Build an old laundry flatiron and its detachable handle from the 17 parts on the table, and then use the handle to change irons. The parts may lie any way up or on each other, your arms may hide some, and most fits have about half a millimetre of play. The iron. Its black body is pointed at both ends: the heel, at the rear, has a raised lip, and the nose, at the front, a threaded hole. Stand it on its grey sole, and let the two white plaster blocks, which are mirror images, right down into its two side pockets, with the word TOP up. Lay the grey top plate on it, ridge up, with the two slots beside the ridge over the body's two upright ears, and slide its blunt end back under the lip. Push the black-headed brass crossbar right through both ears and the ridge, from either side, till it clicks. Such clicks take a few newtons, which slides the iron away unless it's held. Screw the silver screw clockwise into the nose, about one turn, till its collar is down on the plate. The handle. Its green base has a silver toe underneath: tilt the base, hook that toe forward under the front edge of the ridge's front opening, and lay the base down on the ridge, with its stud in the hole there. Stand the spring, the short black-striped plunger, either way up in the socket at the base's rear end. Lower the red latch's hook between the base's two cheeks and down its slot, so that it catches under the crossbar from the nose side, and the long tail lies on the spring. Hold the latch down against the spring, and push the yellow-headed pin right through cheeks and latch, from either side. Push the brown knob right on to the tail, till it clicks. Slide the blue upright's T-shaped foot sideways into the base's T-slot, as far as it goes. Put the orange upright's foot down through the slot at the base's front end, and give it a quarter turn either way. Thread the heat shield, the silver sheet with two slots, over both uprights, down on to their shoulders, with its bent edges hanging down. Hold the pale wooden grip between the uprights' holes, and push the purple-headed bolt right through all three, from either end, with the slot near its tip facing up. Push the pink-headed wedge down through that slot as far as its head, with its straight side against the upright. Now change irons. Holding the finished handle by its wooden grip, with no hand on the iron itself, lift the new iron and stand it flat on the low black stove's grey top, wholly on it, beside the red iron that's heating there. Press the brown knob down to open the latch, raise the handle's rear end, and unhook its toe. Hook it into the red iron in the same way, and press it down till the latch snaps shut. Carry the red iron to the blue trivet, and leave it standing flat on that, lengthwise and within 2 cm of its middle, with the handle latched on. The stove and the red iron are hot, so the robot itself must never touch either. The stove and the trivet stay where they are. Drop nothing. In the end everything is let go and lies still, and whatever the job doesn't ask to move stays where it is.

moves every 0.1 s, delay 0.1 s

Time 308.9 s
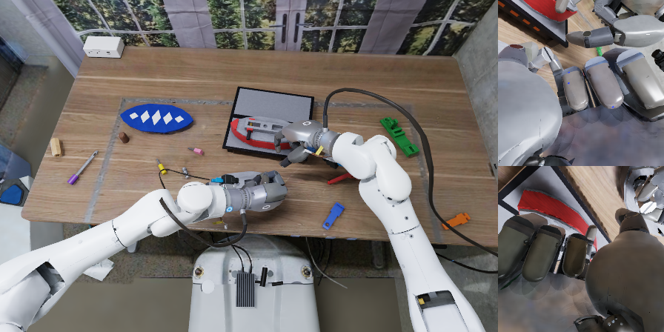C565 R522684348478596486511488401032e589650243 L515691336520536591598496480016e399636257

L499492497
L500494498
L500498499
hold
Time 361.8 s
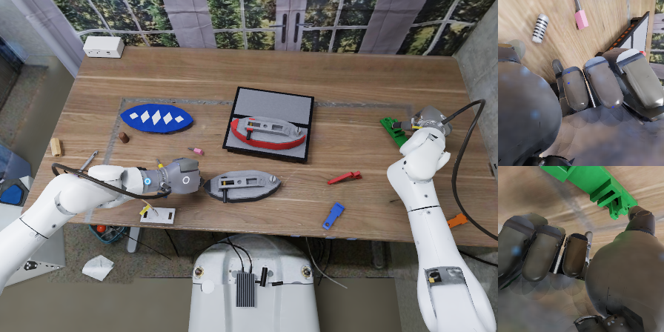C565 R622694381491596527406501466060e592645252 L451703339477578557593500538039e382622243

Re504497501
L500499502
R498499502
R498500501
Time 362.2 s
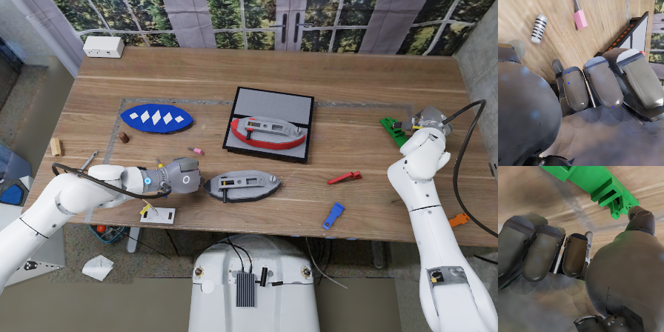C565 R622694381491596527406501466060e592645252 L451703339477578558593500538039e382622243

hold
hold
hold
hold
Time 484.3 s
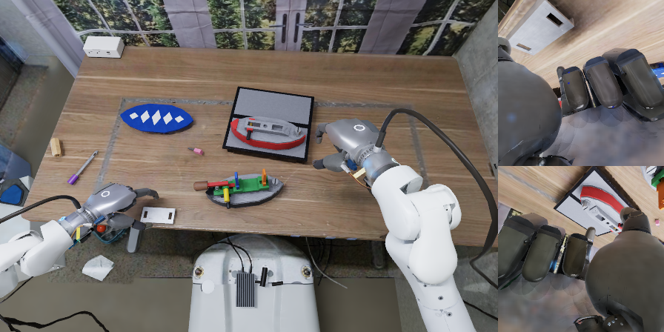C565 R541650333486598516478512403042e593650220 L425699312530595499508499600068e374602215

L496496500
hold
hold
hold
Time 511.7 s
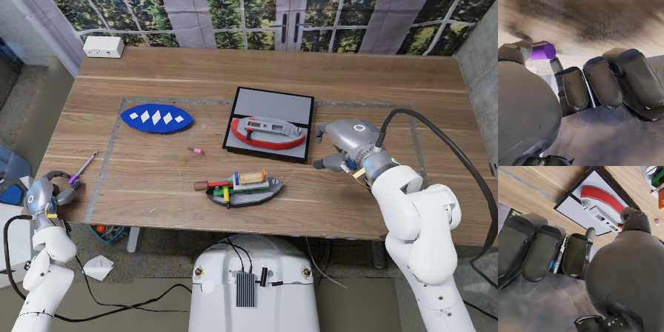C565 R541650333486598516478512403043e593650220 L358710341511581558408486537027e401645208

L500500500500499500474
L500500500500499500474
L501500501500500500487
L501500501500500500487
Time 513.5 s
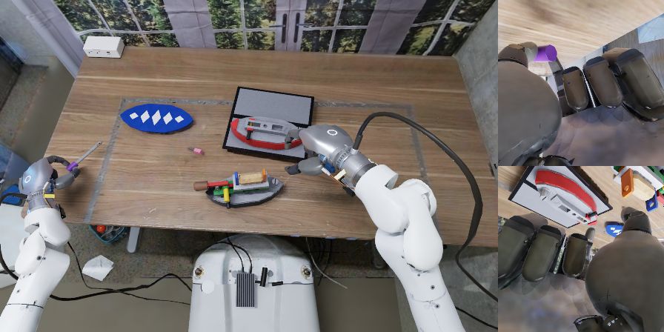C565 R521656332463593507495505400045e590652220 L366697349508588548413483546016e395640210

R458520499496488512505 L552469537487514507490
R469513501497491509500 L558473525486514505490
R477510500498494507500 L563477515485514502490
R488504501499497504500 L566485502485513498490
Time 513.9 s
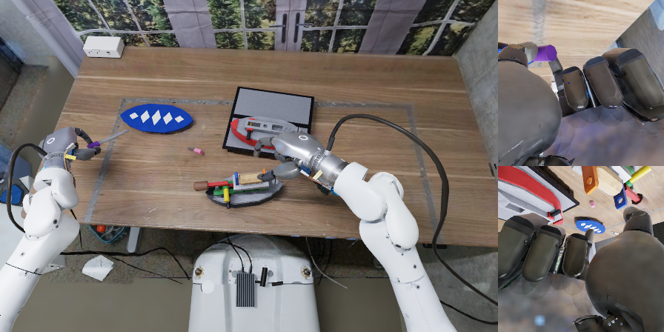C565 R506663331449586495510501400050e587654223 L386687360507596526424488564016e386632224

R495502500 L564487494485512497490
L563493486485511495490
L562494482486510493490
L560496478486509491490
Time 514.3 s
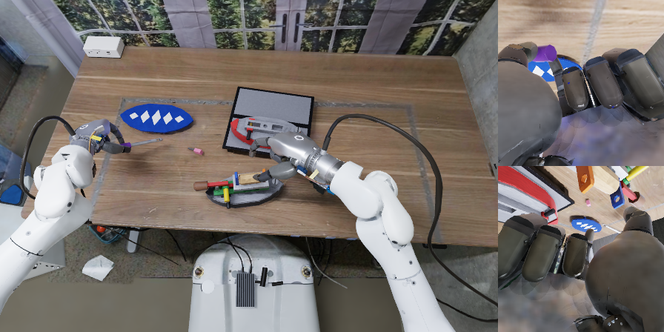C565 R504664331447585494511500401050e586654224 L411684355516599502435509575016e383626235

L559495476487509490490
L556493474488509488490
L555492471489508486490e500498506
L550488467491508481490
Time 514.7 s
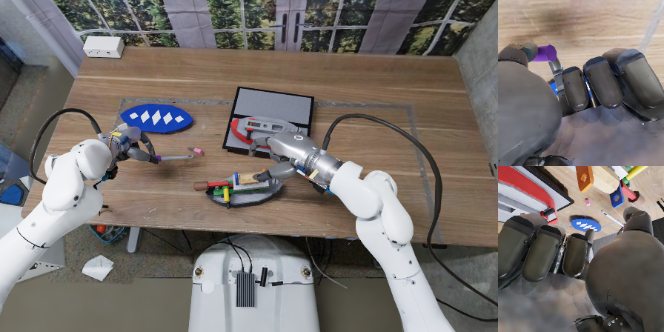C565 R504664331447585494512500401050e586654224 L435683344531593480448534578016e383625239

L545484464492508477490
L534485466494505477490
L528487468495504478490
L520498479497502486490
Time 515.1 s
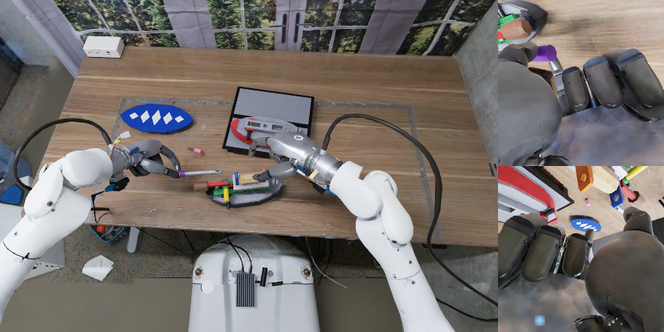C565 R504664331447585494512500401050e586654224 L454677330555576466471556578016e384628233

L513508491498500494490
L507507496
L504504498
hold
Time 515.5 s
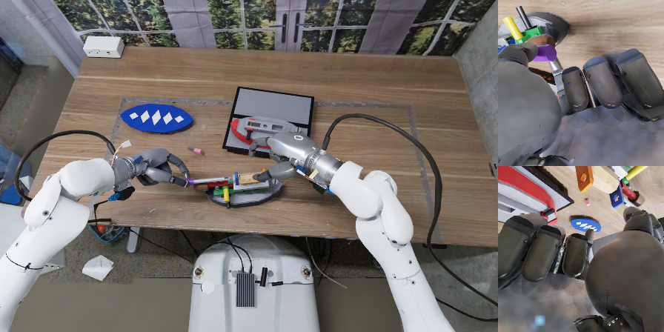C565 R504664331447585494512500401050e586654224 L458678326562570464477560577016e386632228

hold
hold
hold
R499504500501500495500
R498508500502500490500
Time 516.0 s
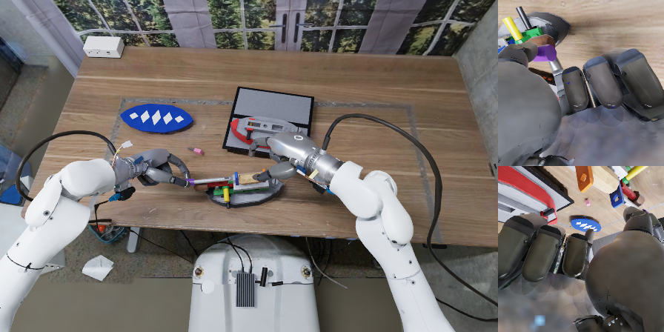C565 R504665331448585494511500401050e586654225 L459678326562570463477560577016e386632228

R495511498503500485500
R493514498504500481500
R490516496504499479494
R488517496504499478494
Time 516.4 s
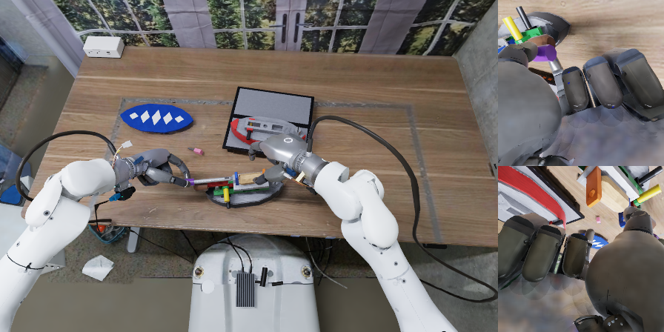C565 R504671332471596498510501401050e586654229 L459678326562570463477560577016e386632228

R488515496503498481500
R488512496503498485500
R492512498502499490500
R494513498501499494500
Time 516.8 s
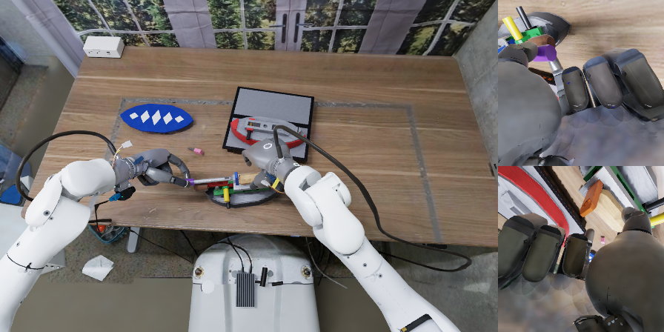C565 R501677331496600503511503401046e583654236 L459678326562570463477560577016e386632228

R498513500500500497491
R499512500500500500491e505498500
R500507501e506498500
R502504500
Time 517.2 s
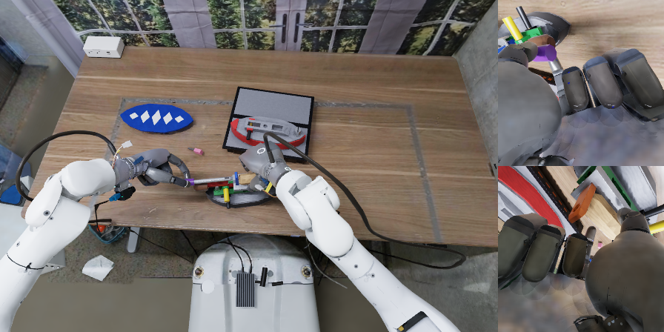C565 R500682330499600503512503401037e583654236 L459678326562570463477560577016e386632228

R501500500500500500465
R501500500500500500465
R501499501500501500478
R501499501500501500479
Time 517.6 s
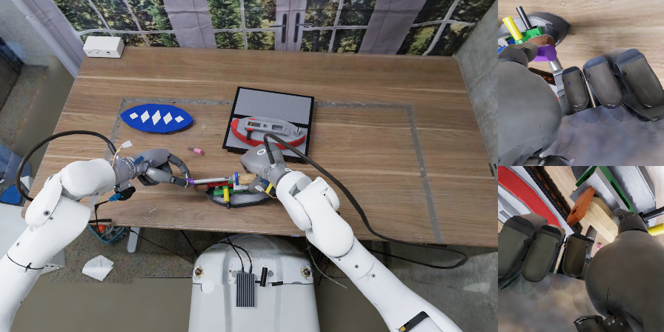C565 R500683330500600503512503401025e583654236 L459678326562570463477560577016e386632228

R500499501500500500479
R500500500
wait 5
R500496500 L499499499501500497490
R500492500 L498498499501499495490
R499488501499500500490 L497500499500499497490
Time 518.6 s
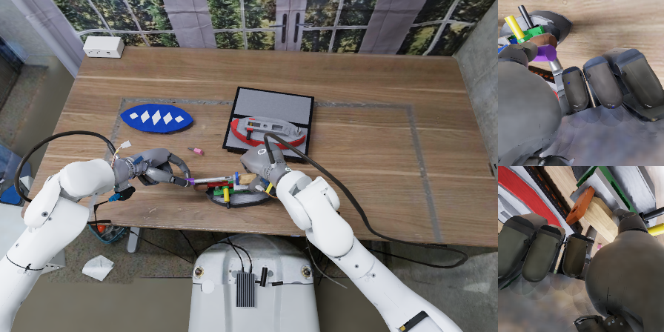C565 R500682330500600502512502401025e583654237 L459678326563569464479560577016e387632227

R499487502 L498500500
R498486503499500501490
R498487502
R499490503
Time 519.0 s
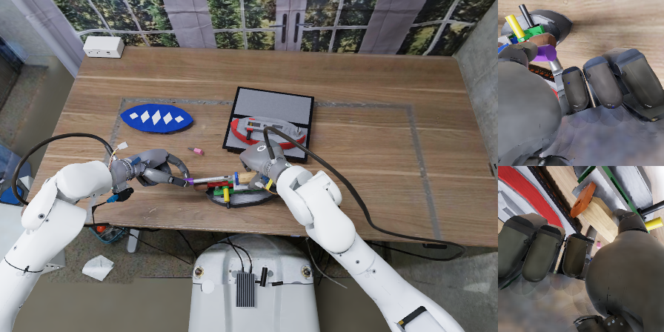C565 R500678330500600500512500401025e583654239 L458678326565568465479560577016e387633226

R499495502e503497506
R499498501e503497505
R499498501
R498498500
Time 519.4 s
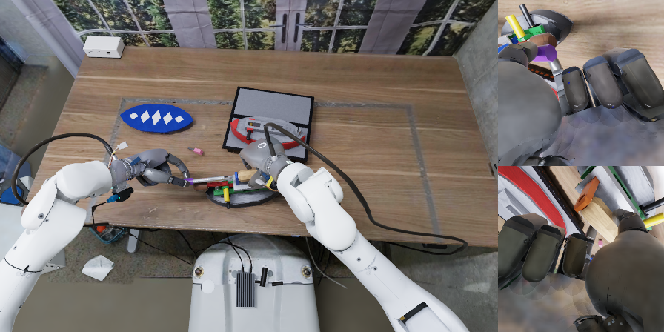C565 R500677331500600500512500401025e583653241 L458678326565568465480560577016e387633226

R499498500
hold
hold
hold
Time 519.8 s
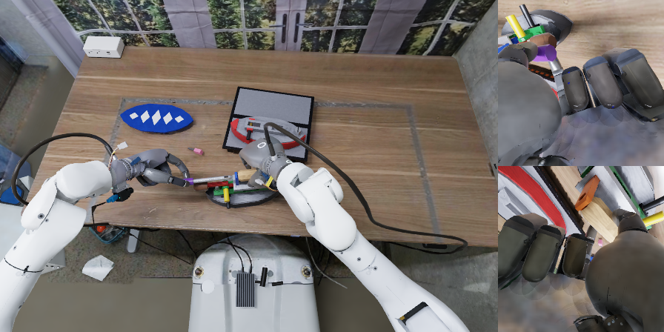C565 R500676331499600501512501401025e583653241 L458678326565567464480560577016e387633226

hold
R500501500 L501500500
R500501500500501501490 L503500500
L505500500
R500502499 L506499501
L506499502
Re505497504 L506499502
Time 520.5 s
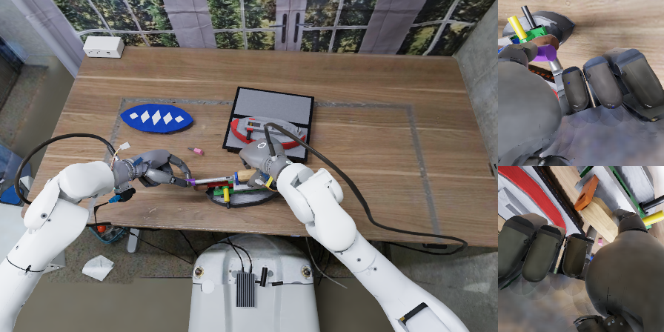C565 R500677331499600501512501401025e583653241 L460678325565567464480561577016e387633227

Re506496505 L507499502
L507499502
R498499499 L508499501
R498499499 L508499501
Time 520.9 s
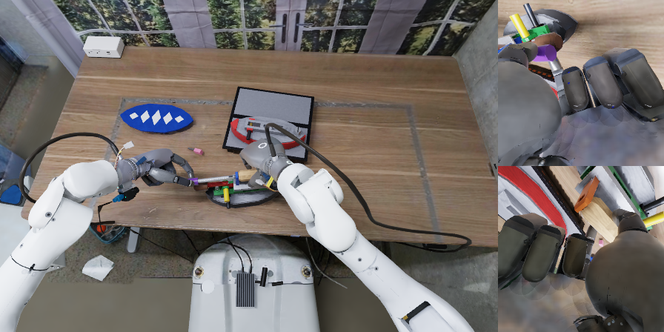C565 R500677331499600500511501401025e585652242 L462678326565567464479561577016e388634228

L508499501
L508499502
Re506495506 L507499502
Re507495507 L507500501
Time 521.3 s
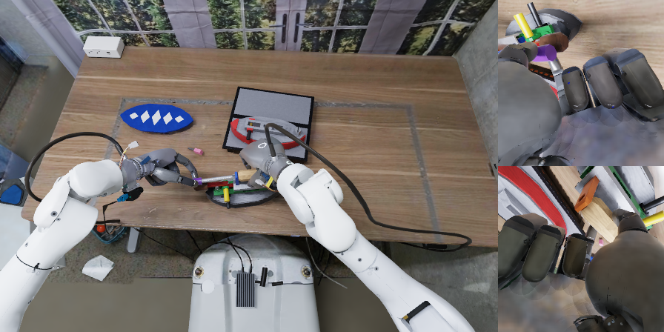C565 R500677331498600500511501401025e585652242 L464678326565567464479561577016e388634229

L508499502
L507499502
L507499502
L508499502
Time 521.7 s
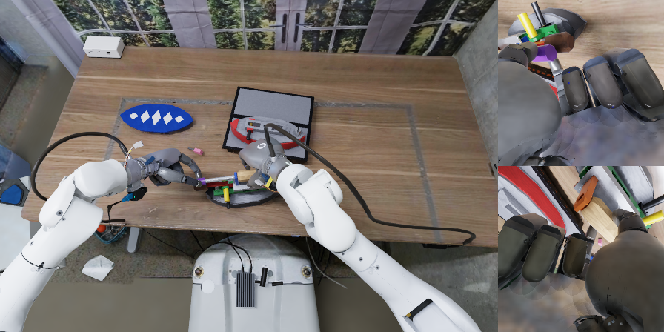C565 R500677330499600501511501401025e586651243 L467678326565567464480561577016e389635230

L508499502
L508499502
Re506495506 L509499502
Re506495506 L508499501
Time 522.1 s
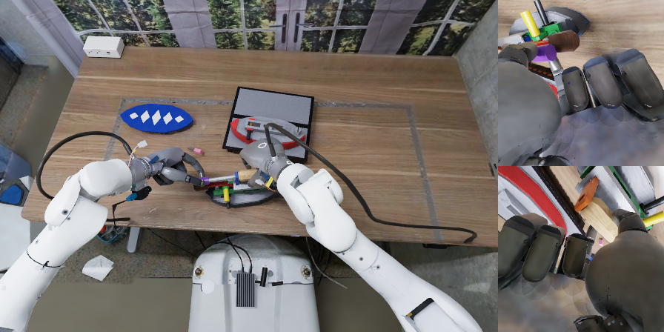C565 R500677331499600500511501401025e587651243 L469678326564567464479561577016e390636232

L509499501
L510499501
L510499501
R500500500 L500500500500500500490
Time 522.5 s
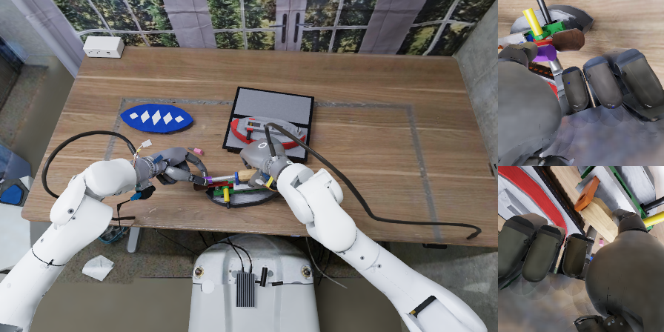C565 R500677331499600501511501401025e588650244 L471678327564568464479561577016e390636233

L500500500
R502500501
R503501501
R503501501
